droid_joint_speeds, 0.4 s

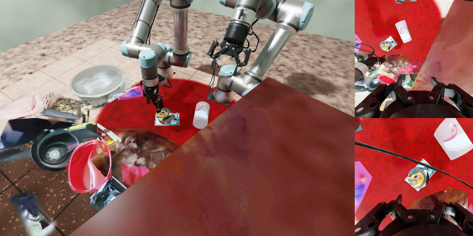R joints 104 -84 114 -120 -90 31, 443 -6 129, 2 -1 -100, 29 96 0, 88. L joints 72 -127 111 -103 -81 -16, 374 309 432, 51 0 -86, 0 100 0, 87. Camera 957 468 822, -56 -35 -75, -53 85 0

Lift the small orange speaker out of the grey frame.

[0.00, 0.01, 0.04, -0.06, 0.00, 0.00, 0.00, 0.00, 0.00, 0.00, 0.00, 0.00, 0.00, 0.01]
